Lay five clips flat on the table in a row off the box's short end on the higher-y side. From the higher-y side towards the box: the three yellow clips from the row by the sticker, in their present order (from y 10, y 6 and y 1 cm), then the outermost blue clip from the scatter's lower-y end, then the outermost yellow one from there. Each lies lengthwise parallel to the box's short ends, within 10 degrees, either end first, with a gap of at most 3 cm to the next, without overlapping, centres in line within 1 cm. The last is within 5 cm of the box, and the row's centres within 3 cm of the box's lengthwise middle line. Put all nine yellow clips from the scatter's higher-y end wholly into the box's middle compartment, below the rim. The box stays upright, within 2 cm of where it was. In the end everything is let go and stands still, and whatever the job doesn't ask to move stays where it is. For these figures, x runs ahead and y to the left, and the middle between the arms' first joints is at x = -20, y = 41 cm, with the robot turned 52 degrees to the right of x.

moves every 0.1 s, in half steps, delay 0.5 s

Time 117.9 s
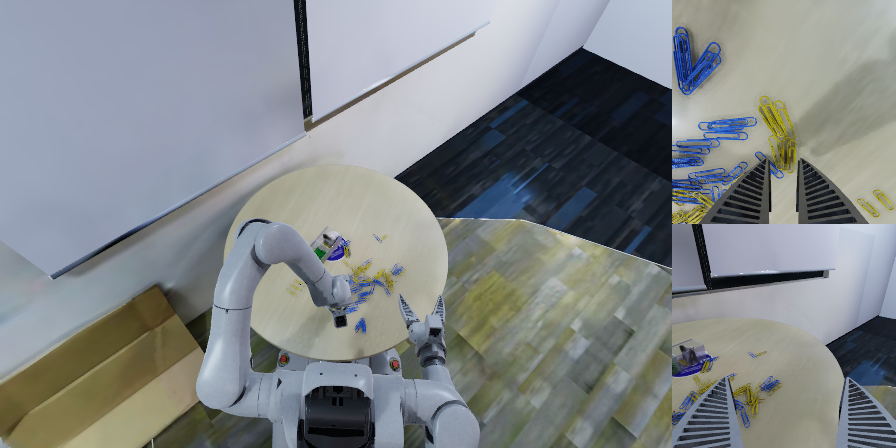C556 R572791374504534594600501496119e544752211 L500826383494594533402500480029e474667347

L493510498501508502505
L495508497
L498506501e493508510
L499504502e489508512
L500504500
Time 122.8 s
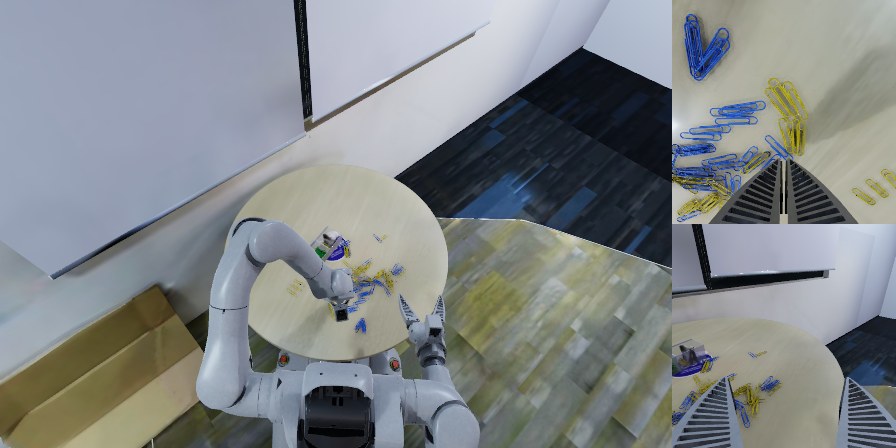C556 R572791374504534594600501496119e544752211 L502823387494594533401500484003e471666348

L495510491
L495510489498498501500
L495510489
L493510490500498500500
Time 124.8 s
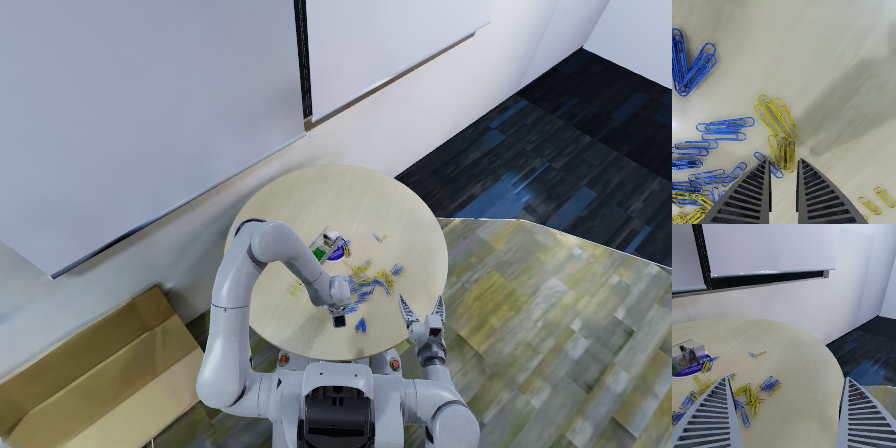C556 R572791374504534594600501496119e544752211 L500826383494594533402500481031e472668349

L502504501
L501502504
L502502506
L504502505
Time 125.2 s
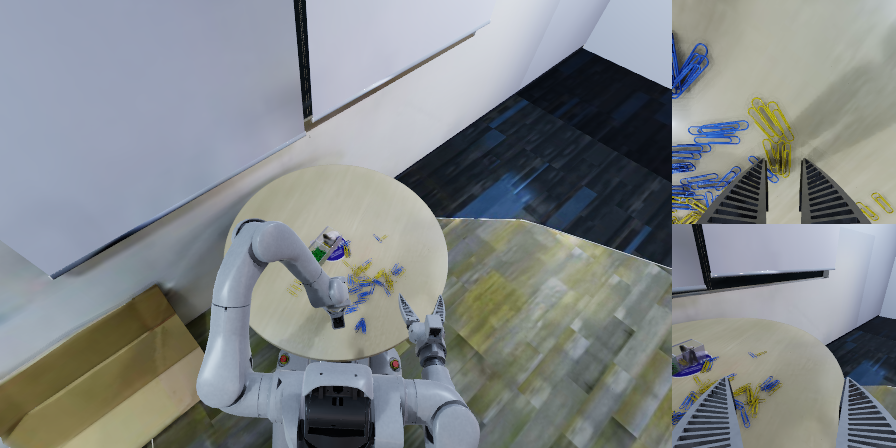C556 R572791374504534594600501496119e544752211 L499828382493594533402500481035e472669350

L504502505
L504500505
L504500505
L504500505
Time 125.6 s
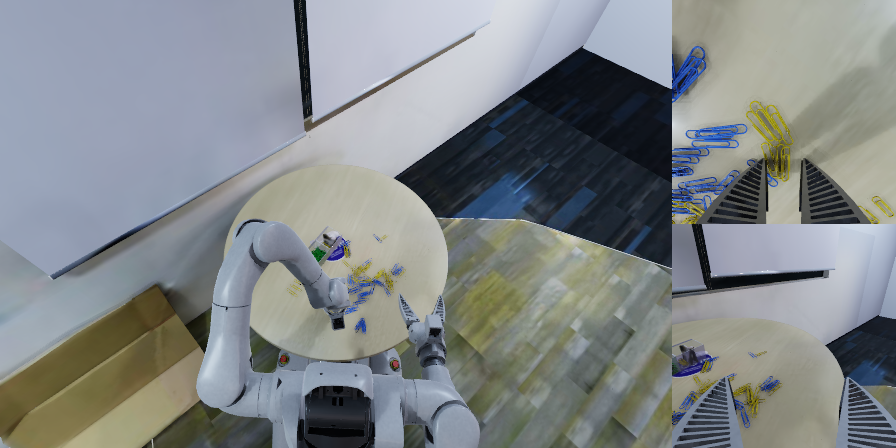C556 R572791374504534594600501496119e544752211 L498829382493594532402500481035e472669350

L504500505
L504500505
L504500505
L504500505
L504500505
L504500505
L504500505
L504500505
L504500505
L504500505
L504500505
L504500505
L504500505
L504500505
L504500505
L504500505
L504500505
L504500505
L504500505
L504500505
L504500505
L504500505
L504500505
L504500505
L504500505
L504500505
L504500505
L504500505
L504500505499500498472
L504500505499500498472
L503500503500502500488
L505500503
L504500501
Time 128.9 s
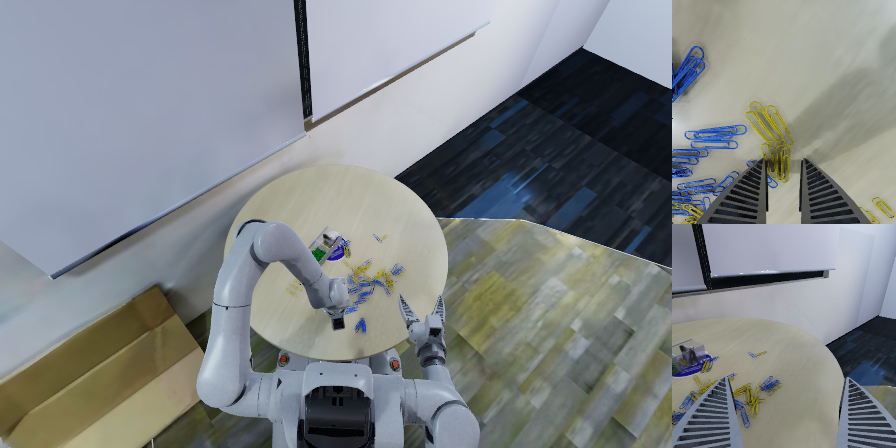C556 R572791374504534594600501496119e544752211 L499829382493594532402500481035e472670350

L504500501
L504500501
L504500501
L504498501
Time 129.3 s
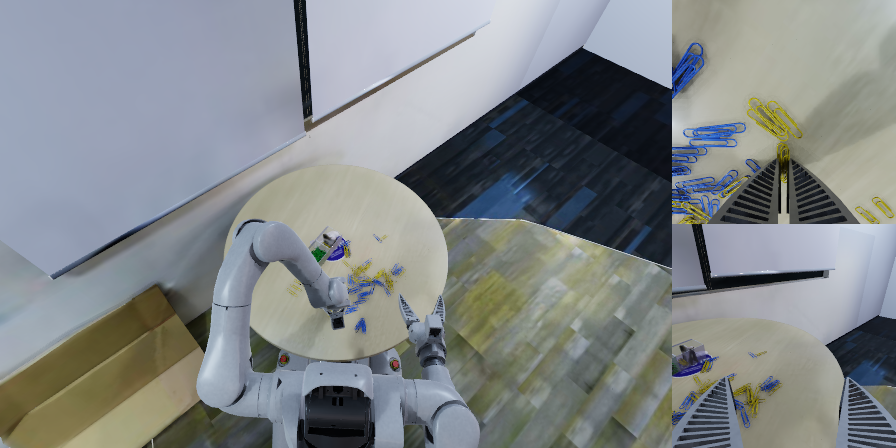C556 R572791374504534594600501496119e544752211 L498829383493594532402500481007e472670350

L504496501
L504488501
L504482501
L516470518
L525460537
L522470533
L511486516
L505496505
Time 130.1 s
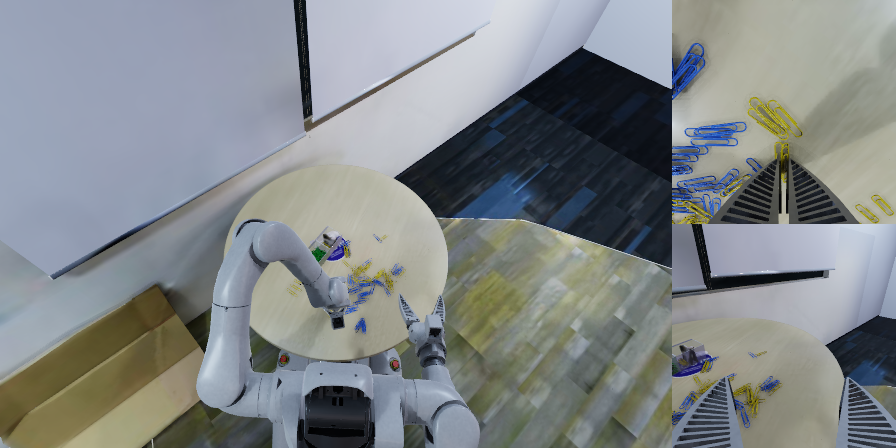C556 R572791374504534594600501496119e544752211 L499828383493594532402499481006e472668349

L505496505
L505496505
L505496503
L503498503
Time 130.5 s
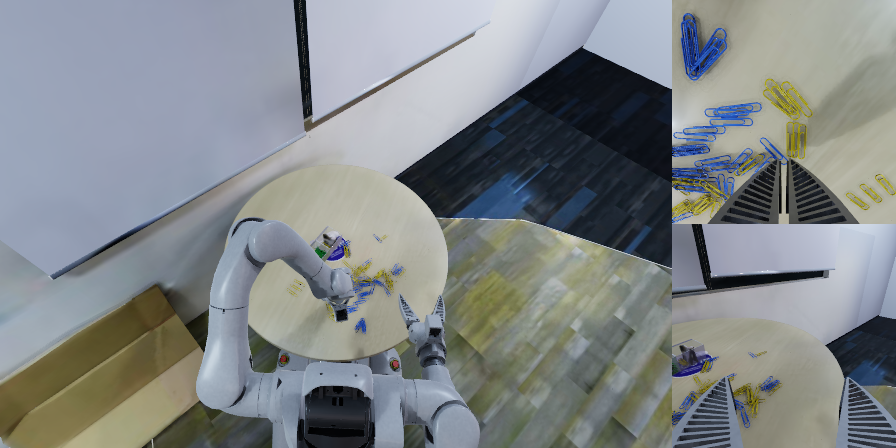C556 R572791374504534594600501496119e544752211 L501823387493594532402499481006e471666348

hold
hold
hold
hold
L493502498499488498500
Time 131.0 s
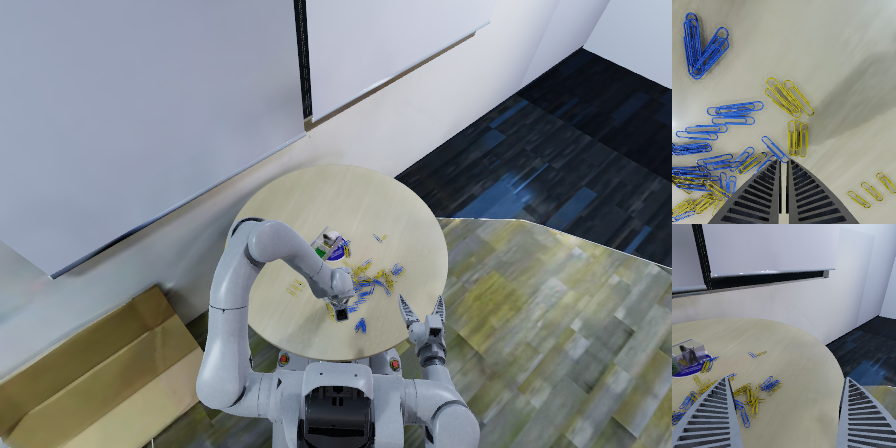C556 R572791374504534594600501496119e544752211 L502823387493594532402500481006e470666348

L488502493498476499500
L485504492498466499540
L488504495498460499540
L489504497496460499533
L491504496496460499514
L491504496498460499507
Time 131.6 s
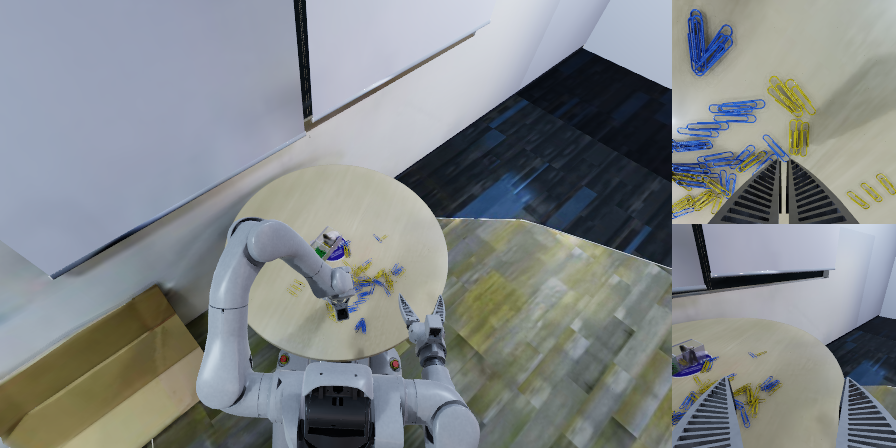C556 R572791374504534594600501496119e544752211 L501823386492595531403500474006e470666349

L491504496498458499500
L490504494498458499500
L490504494498460499500e486532523
L490506494498460499500e482532524
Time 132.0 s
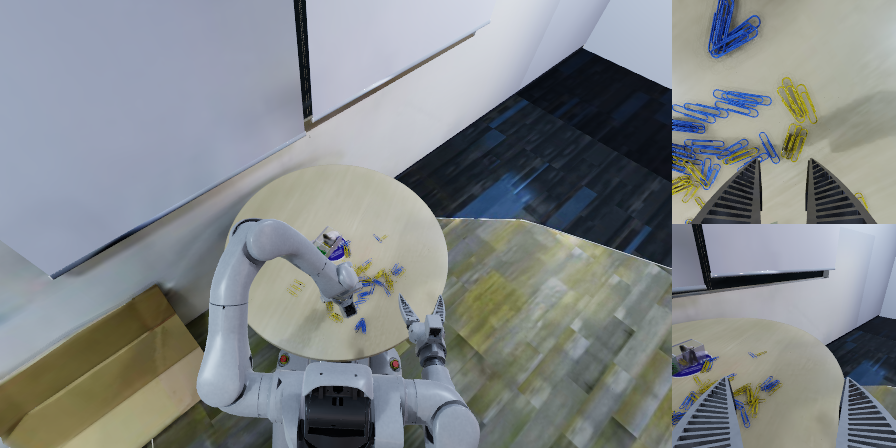C556 R572791374504534594600501496119e544752211 L499823386485595526414500449054e469670351

L487508491496458499500
L490506493497460497500
L491506496497460497500
L488506495498460499500
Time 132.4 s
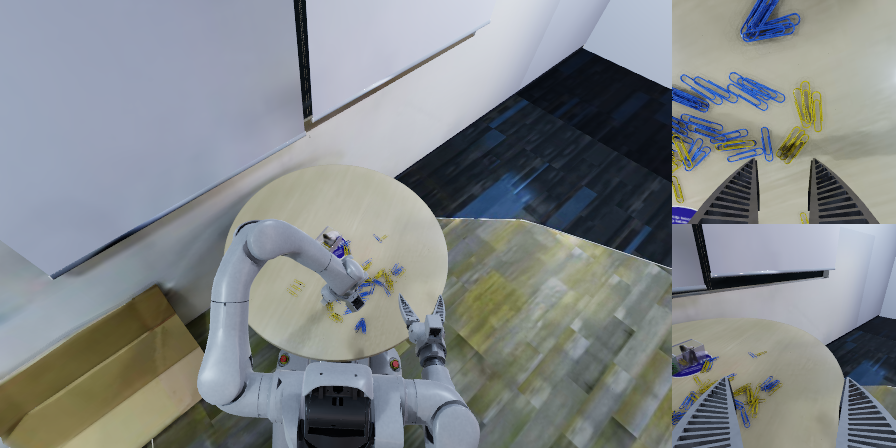C556 R572791374504534594600501496119e544752211 L499823385480596520431501427055e468674354

L490506494498460499500
L490506493498460499500
L490506494499458498500e499512504
L488508493499458498500e502508501
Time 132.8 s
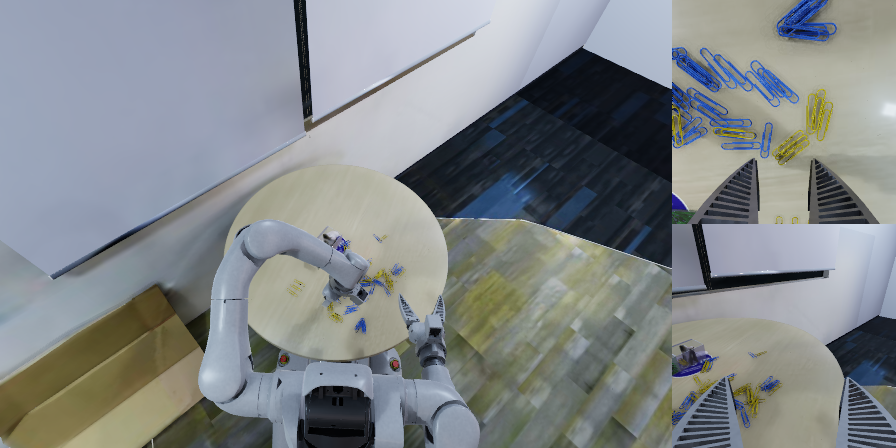C556 R572791374504534594600501496119e544752211 L497824384478597512455500411055e465680358

L492504500499462498500
L493504498499462498500
L490506494499460498500
L488510493499468498500e504498499
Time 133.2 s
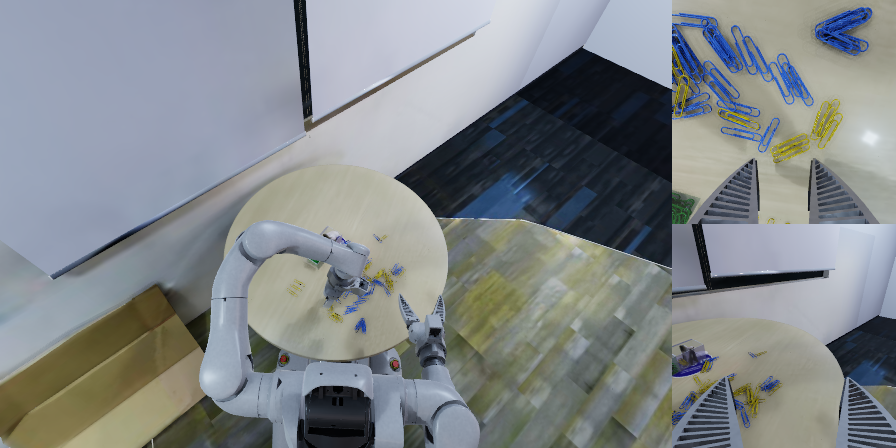C556 R572791374504534594600501496119e544752211 L496825382478597503482499402055e463684361

L488512495499478498500e516484491
L504504505501482498500
L502502501500490500500
hold
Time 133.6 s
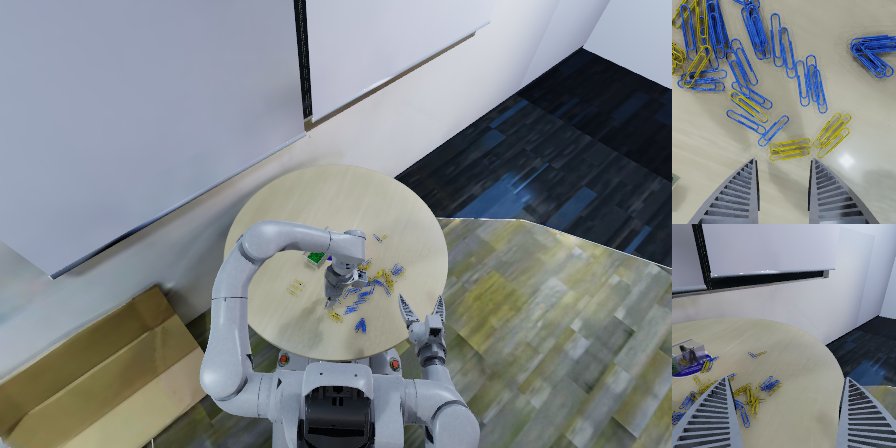C556 R572791374504534594600501496119e544752211 L496825383480598498510500400055e462686361

L498502494e512490492
L498502494e512490492
L505498496
hold
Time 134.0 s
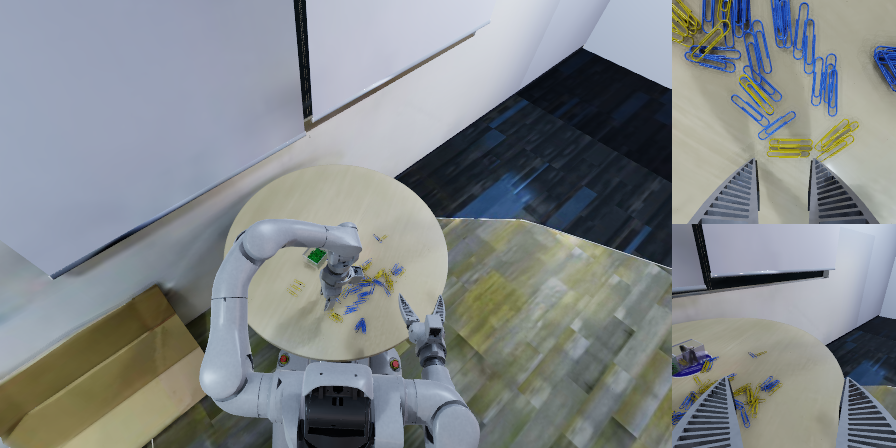C556 R572791374504534594600501496119e544752211 L495827383481598495523500403055e463686361

L497502497
L497500497
hold
hold
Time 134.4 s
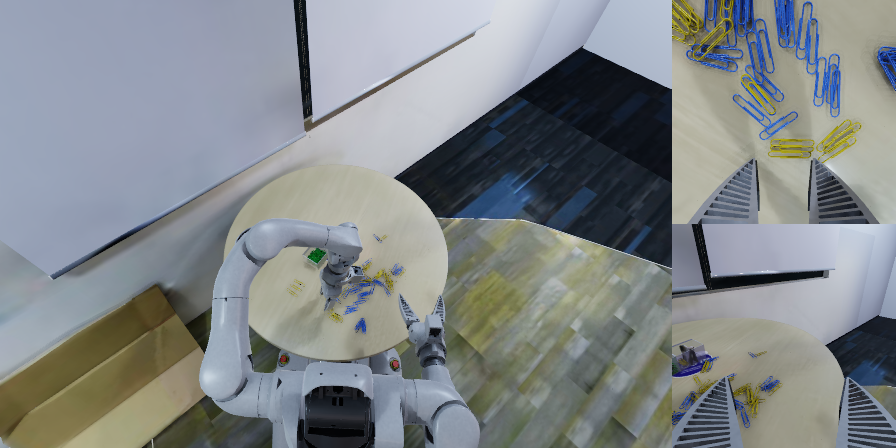C556 R572791374504534594600501496119e544752211 L495827382481598495522500403055e464685360

hold
hold
hold
hold
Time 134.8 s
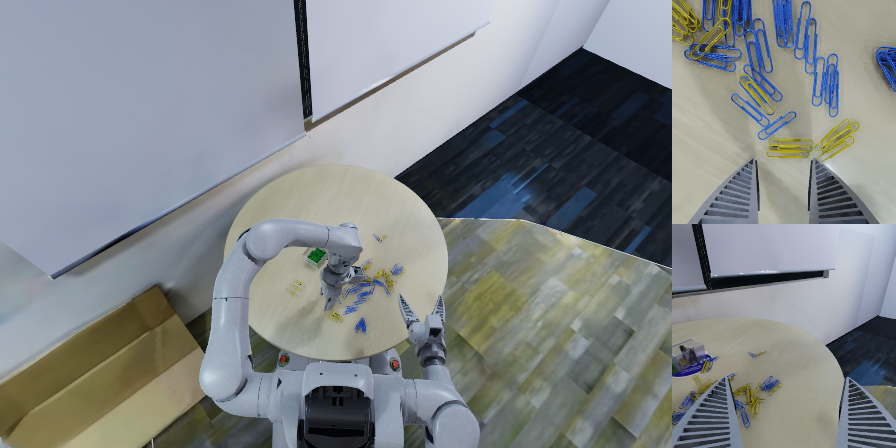C556 R572791374504534594600501496119e544752211 L494827382481598495523500403055e464685360

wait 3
L500506500500502500500
L502510499502506499500
L501508502502508499500e520486490
L499506504e525484487
L507500510
L503502503
L501504504
